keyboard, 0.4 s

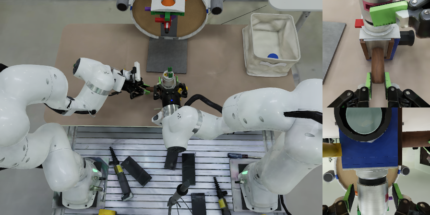R 18 1017 602, -8 22 97, -100 -1 -8, 67. L -81 1094 596, 74 67 7, 9 1 -100, 24. Camera 1165, -1 91 42, 100 1 0

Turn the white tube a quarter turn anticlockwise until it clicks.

R> d3 r12 s33 k1 e1 j1 z6 L> x24
